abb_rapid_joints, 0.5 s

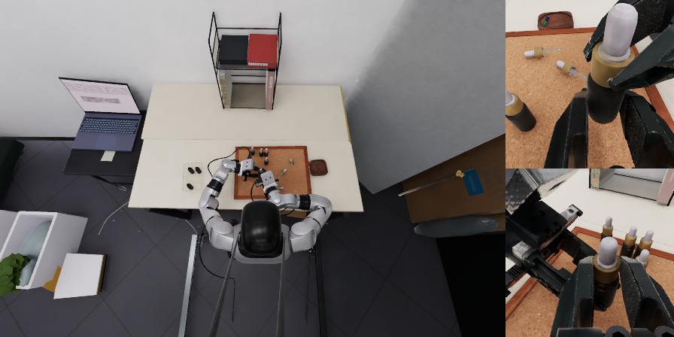R joints -53 -45 63 -41 75 17 -67, 300 -2 147, 88 38 -29, 41 -91 4, 19. L joints -53 36 -35 21 -30 11 -71, 304 -1 108, -7 -92 -37, -100 8 1, 22. Camera -28 23 1045, 36 2 -93, 1 -100 -1
T_ROB_R: MoveAbsJ [-53.2,-44.9,62.8,-40.7,74.7,16.6,-66.8], vmax, fine, tool0;
T_ROB_R: g_MoveTo 18.8;
T_ROB_L: MoveAbsJ [-52.8,36.2,-34.7,21.2,-29.9,11.4,-71.5], vmax, fine, tool0;
T_ROB_L: g_MoveTo 21.5;

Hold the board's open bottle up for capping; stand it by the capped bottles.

T_ROB_R: MoveAbsJ [-53.6,-51.1,61.7,-41.0,76.6,16.4,-57.6], vmax, fine, tool0;
T_ROB_R: g_MoveTo 40.9;
T_ROB_L: MoveAbsJ [-52.4,36.3,-34.6,20.7,-30.1,11.5,-71.0], vmax, fine, tool0;
T_ROB_L: g_MoveTo 0.0;
